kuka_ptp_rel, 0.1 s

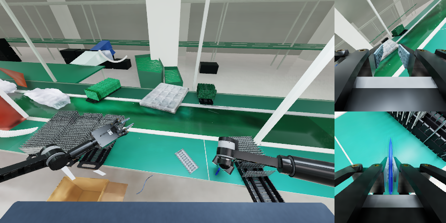R joints -32 47 -106 33 88 114, 448 -340 23, 37 -35 -86, -69 -72 0, 8. L joints 33 6 -112 109 18 -148, 608 238 252, 82 -55 -18, -54 -63 -55, 35. Torso joints 270. Base. Camera 107 1 750, 77 0 -63, 0 -100 0

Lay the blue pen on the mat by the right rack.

R: GRIP(29.6)
L: GRIP(38.2)
